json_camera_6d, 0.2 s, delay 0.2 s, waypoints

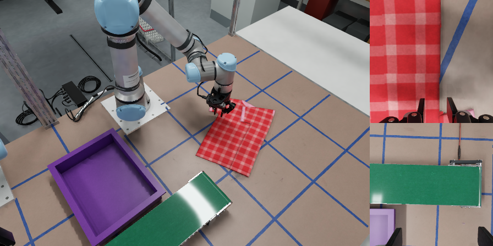R -384 296 501, 8 70 71, -76 50 -41, 88. L 159 -46 1206, 0 61 79, -88 -37 28, 30. Camera 956, 0 -62 -79
{"right": {"position": [-0.384, 0.296, 0.501], "rotation": [0.646, 0.503, -0.574, -0.759, 0.502, -0.415], "gripper": 0.088}, "left": {"position": [0.159, -0.046, 1.206], "rotation": [-0.466, 0.698, -0.545, -0.885, -0.370, 0.283], "gripper": 0.030}}

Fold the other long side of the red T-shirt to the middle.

{"right": {"position": [-0.384, 0.296, 0.501], "rotation": [0.646, 0.503, -0.574, -0.759, 0.502, -0.415], "gripper": 0.088}, "left": {"position": [0.158, -0.036, 1.219], "rotation": [-0.471, 0.696, -0.543, -0.882, -0.373, 0.286], "gripper": 0.014}}
